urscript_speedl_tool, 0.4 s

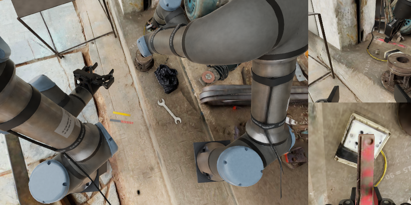R 38 807 614, -14 94 31, -91 0 -42, 29. L -202 752 359, 36 37 86, 92 0 -39, 81. Camera 909, 4 97 25, 100 -4 0

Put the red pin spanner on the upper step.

speedl(in_tool([-0.069, 0.112, 0.108, 0.04, 0.00, 0.12]), a=5) # right
rq_move(255) # right
speedl(in_tool([0.000, 0.000, 0.000, 0.00, 0.00, 0.00]), a=5) # left
rq_move(19) # left
